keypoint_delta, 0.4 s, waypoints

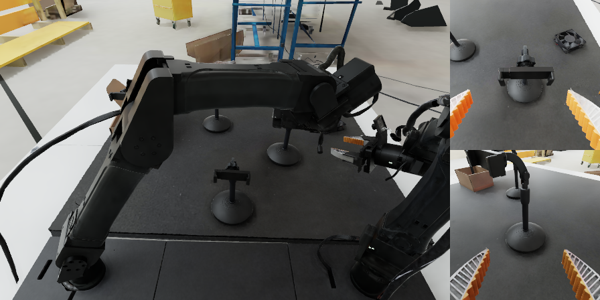R 317 417 507, -67 28 69, 72 2 69, 70. L 180 320 507, 9 54 84, 99 2 -12, 89. Camera 561, 0 65 76, 100 0 0

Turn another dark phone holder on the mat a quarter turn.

R500500500503501503496500497 L508500510502493507493493504
